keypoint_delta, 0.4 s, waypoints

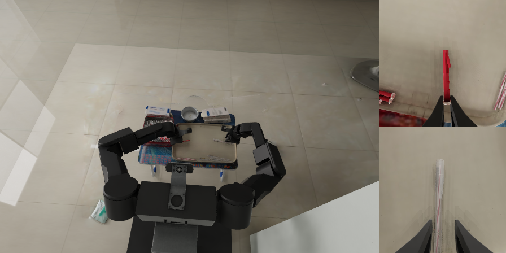R 247 1215 654, -46 88 10, 20 -1 98, 25. L -42 1191 626, 33 94 6, 17 0 -98, 7. Camera 1248, 1 85 52, 100 -1 0

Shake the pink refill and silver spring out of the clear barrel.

R494503503494497495496497504 L500500500499500505501500495
